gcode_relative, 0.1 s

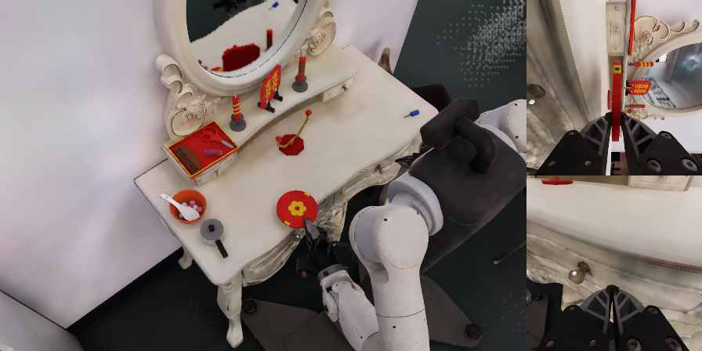R 229 -280 73, 79 29 -54, 34 -94 0, 0. L 233 156 173, 95 -32 0, 0 0 100, 9. Camera -124 614 1357, 41 -33 -85, -63 -77 0

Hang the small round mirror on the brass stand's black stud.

T2 G91 G1 X0.6 Y-0.5 Z3.0 A0.0 B0.0 C0.0 S0.0
